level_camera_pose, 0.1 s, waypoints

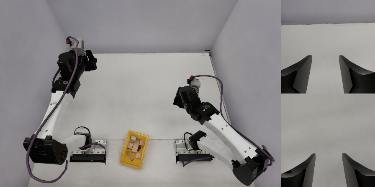R 214 788 389, 0 67 75, 97 19 -16, 50. L -272 624 551, 13 25 96, 99 -9 -11, 52. Camera 964, -1 88 48, 100 1 0
R553697347500567575597519484050 L432656388513525596599491489052

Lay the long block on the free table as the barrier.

R541698333504580560596514475050 L441667376548538579584504446049
